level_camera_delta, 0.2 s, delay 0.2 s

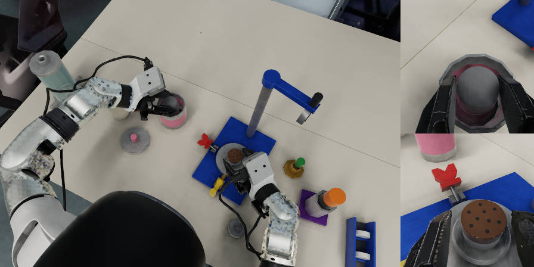R 82 645 223, -47 34 81, 87 1 50, 49. L -71 618 351, 79 58 20, 25 -1 -97, 35. Camera 697, 0 92 40, 100 0 0

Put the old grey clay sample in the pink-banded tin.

R499499501501501499499 L502502499500500500493
